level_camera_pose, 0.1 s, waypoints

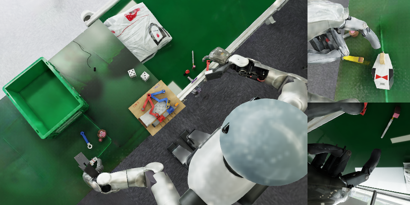R 305 1110 420, -24 97 1, -66 -18 73, 53, tips 95 90 104, 39 160 136, 15 103 70, -4 109 76, -20 105 68. L -337 1151 -132, 10 85 51, 78 -39 49, 75, tips 100 -91 96, 42 -174 133, 15 -102 70, -3 -112 70, -17 -107 70. Camera 1236, -1 98 18, 100 1 0
R576777355476597501434482573053t500500500i500500500m500500500r500500500l500500500 L416788217510585551578461549075t500500500i500500500m500500500r500500500l500500500

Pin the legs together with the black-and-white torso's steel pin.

R576777355476597502434482573059i500499500 L414788217509584554572457555082i500499500
